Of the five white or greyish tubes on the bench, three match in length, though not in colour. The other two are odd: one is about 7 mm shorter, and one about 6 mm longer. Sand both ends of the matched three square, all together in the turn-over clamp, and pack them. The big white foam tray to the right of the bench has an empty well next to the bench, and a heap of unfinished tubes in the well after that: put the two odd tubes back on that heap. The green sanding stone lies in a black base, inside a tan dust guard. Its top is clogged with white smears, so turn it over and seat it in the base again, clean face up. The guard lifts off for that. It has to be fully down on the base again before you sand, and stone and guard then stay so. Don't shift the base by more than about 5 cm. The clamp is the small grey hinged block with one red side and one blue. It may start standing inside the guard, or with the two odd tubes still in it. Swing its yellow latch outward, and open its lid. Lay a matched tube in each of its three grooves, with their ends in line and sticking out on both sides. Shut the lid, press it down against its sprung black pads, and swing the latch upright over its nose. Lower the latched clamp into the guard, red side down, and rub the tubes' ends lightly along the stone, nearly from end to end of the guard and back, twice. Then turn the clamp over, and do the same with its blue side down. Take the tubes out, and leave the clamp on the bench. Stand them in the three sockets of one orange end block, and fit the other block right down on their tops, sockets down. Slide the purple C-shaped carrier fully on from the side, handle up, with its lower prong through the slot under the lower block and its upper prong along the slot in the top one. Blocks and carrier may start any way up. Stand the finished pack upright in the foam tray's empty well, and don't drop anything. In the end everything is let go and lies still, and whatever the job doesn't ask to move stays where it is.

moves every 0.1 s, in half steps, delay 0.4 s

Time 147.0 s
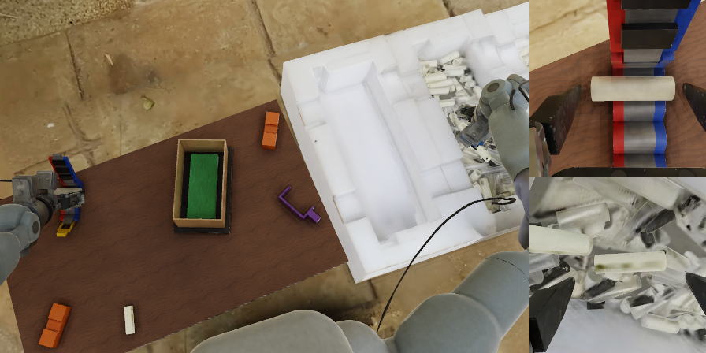C573 R646827383518596520427499568090e622709291 L377815338500587550600500499084e377680242

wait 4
L498466479
L498430458500498500500
L486444456502482501500
L486476462501470498500
L488500463499466498500
L480498471501464498500
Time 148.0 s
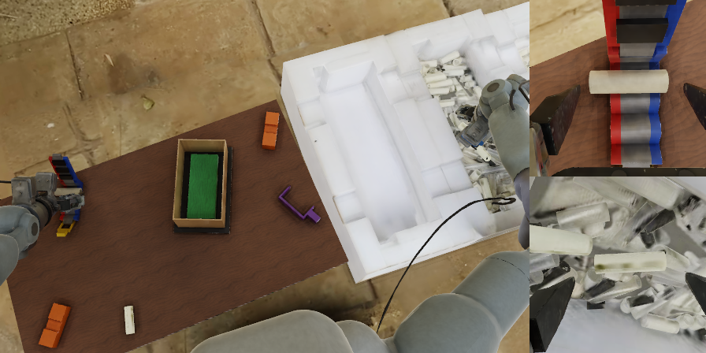C573 R646827383518596520427499568090e622709291 L376811335500587550600501500084e376678239

L481500471502466499500
L479504466500464500500
L479506465498464499500
L480504471501466498500
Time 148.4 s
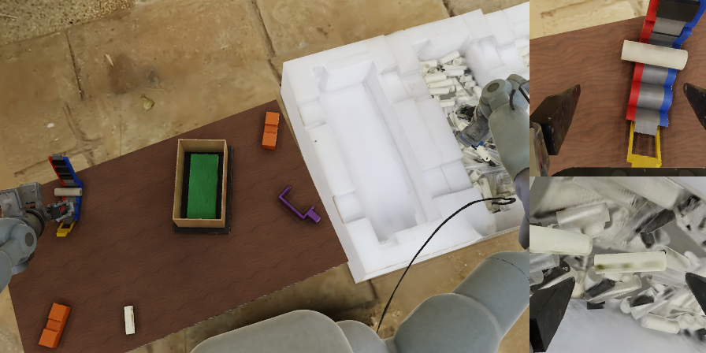C573 R646827383518596520427499568090e622709291 L372806327489587548598501522084e373675229

L476506468502464499500e497516482
L477506466500464500500
L479506466500464500500
L478502470500464500500
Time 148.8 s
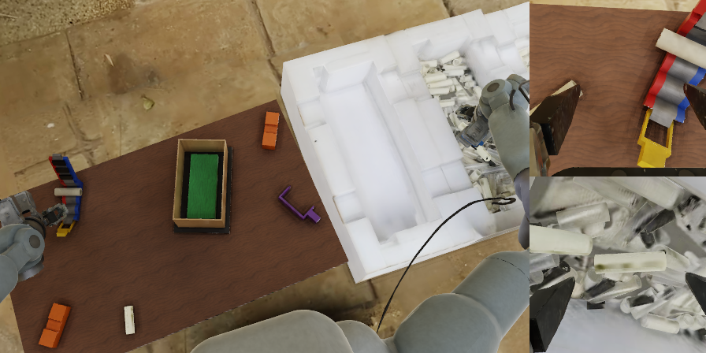C573 R646827383518596520427499568090e622709291 L366807320475587543587500550084e373676225

L487504481501480498500
L489502486500484500500
L483502480500478500500
L485504481500478500500
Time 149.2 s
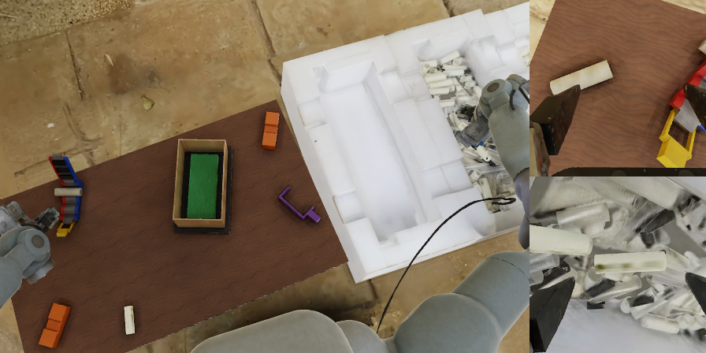C573 R646827383518596520427499568090e622709291 L360808313464587535570500571084e372678224

L490502491500488500500
L492502493500490500500
L490500491500488500500
L490502491500488500500
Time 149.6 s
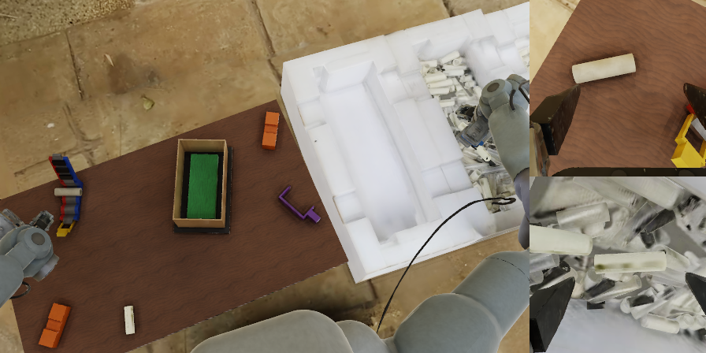C573 R646827383518596520427499568090e622709291 L358808310460587530561500579084e372679224

L492502491502490501500
L490500491500490500500
L493502489500490500500
L491500495500492500500
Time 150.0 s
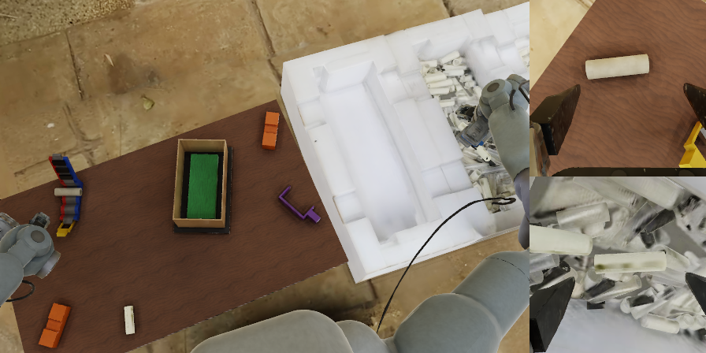C573 R646827383518596520427499568090e622709291 L357808308458587527554500584084e372680224

L495502494
hold
hold
hold
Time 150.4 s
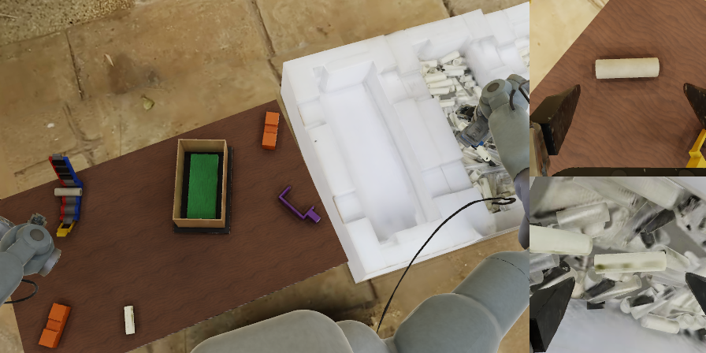C573 R646827383518596520427499568090e622709291 L355809306456587524547500588084e372680225

L492516506
L486528511
L484530510
L488516505502498501500
L491514503
L492516506
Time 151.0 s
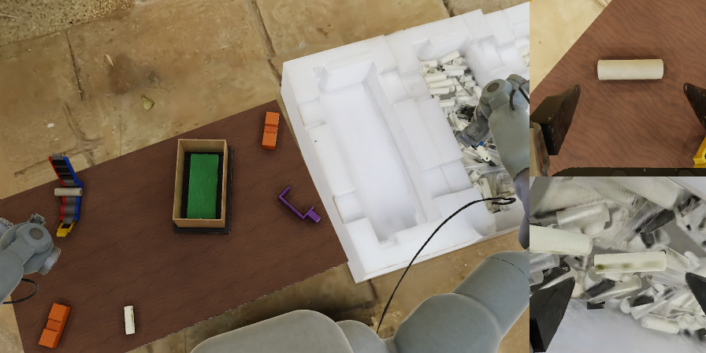C573 R646827383518596520427499568090e622709291 L354811307456587523547500588084e373681226

L490516505
L493512504
L495510503
L494510505
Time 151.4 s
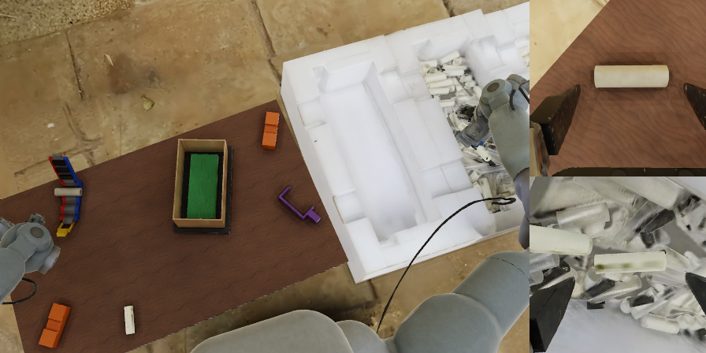C573 R646827383518596520427499568090e622709291 L352814307456587523546500589084e373683228

L494510505
L494510505
L498506501
hold
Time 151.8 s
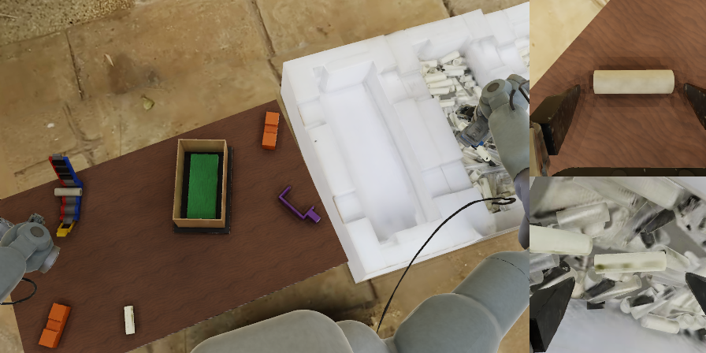C573 R646827383518596520427499568090e622709291 L350817308456587523546500589084e374685230

hold
hold
L501500502500500500460
L501500502500500500460
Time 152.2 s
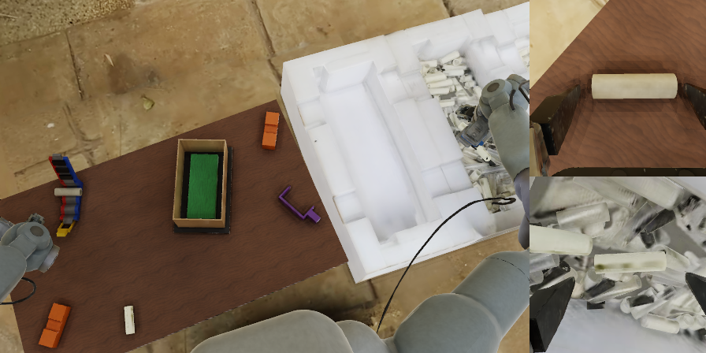C573 R646827383518596520427499568090e622709291 L350818308456587523546500589084e374685231

L499500502500500500460
L500500500500500500460
L500500500500500500460
L500500500500500500460
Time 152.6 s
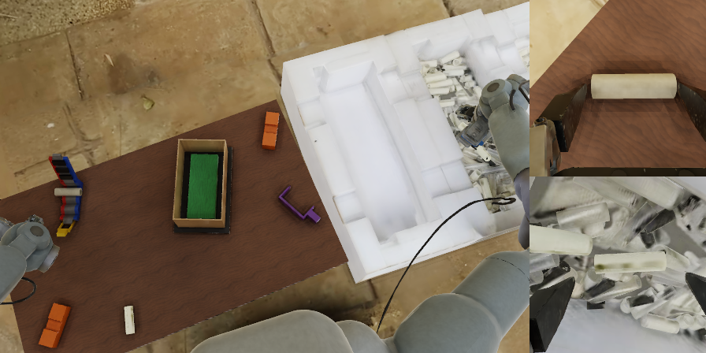C573 R646827383518596520427499568090e622709291 L350818309456587523546500589069e374685231

hold
hold
hold
hold
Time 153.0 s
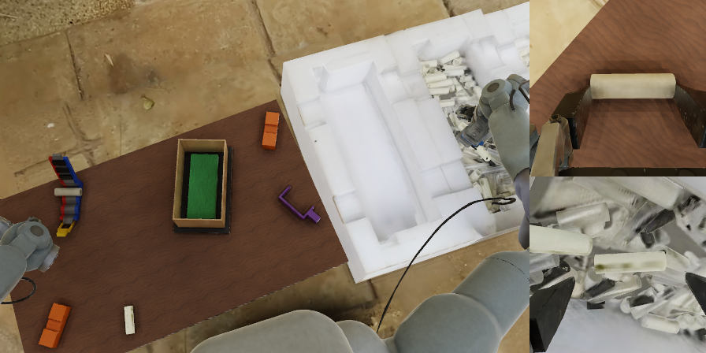C573 R646827383518596520427499568090e622709291 L350818309456587523546500589064e374684230

L505470504500506500490
L510440507500512500490
L519452520502522501490
L530484526500532500490
L534502520498536499490
L529498523500536500490
L529496523500534500490
L529498523500534500490
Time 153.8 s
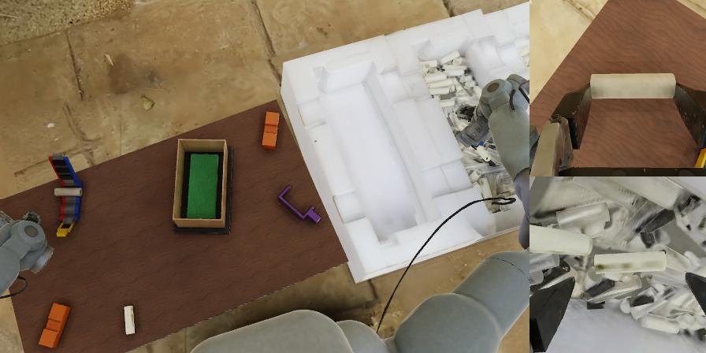C573 R646827383518596520427499568090e622709291 L354811312460587530560500580064e373681227

L529498523500534500490
L527498523500534500490
L526496525500534500490
L526496525499534502490
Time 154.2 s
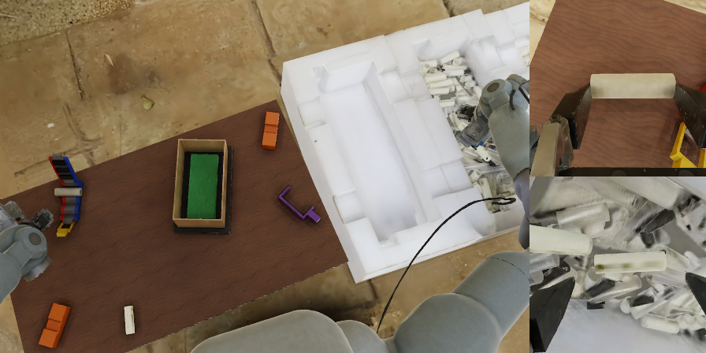C573 R646827383518596520427499568090e622709291 L360811317468586539577500564064e373680226

L528498525499536502490
L526498525500536500490
L511498514500518500490
L507498512499516502490
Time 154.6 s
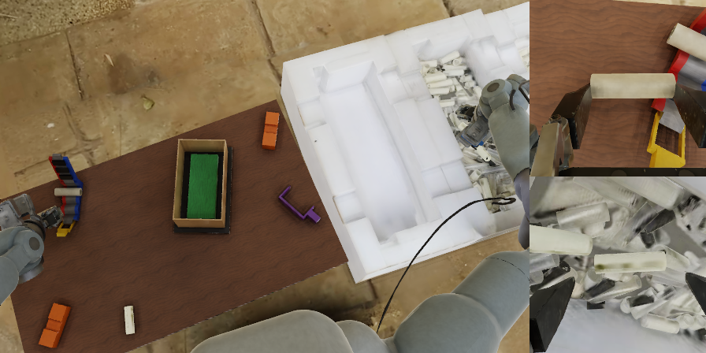C573 R646827383518596520427499568090e622709291 L366810322479587545591500543064e373678227

L516498515500522500490
L514496517502520501490
L503498509501510502490
L506500508499510502490
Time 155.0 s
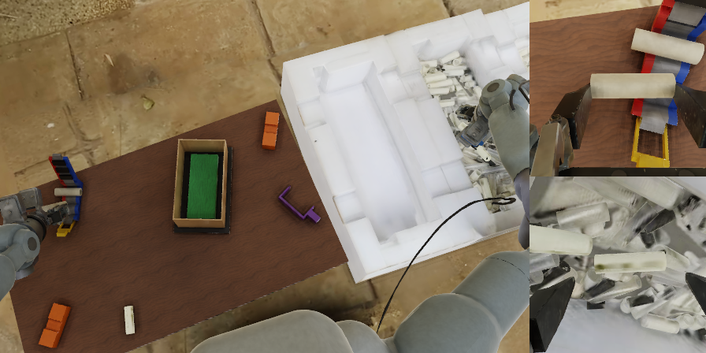C573 R646827383518596520427499568090e622709291 L371810326489587549597500523063e373677229

L508498509500512500490
L506498508500512500490
L504498507500510500490
L506498508500510500490
